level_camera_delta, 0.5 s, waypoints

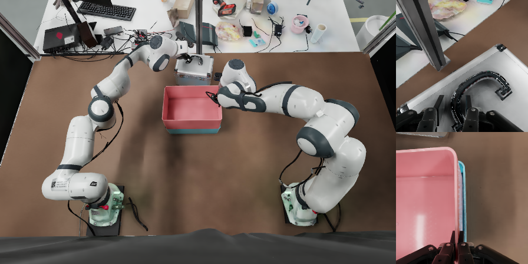R 115 1141 626, -12 99 -2, 99 12 0, 4. L -64 1134 953, 42 81 41, 70 0 -71, 33. Camera 1315, -1 93 37, 100 1 0

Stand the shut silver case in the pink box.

R500498501500499500496 L500500499500500500500
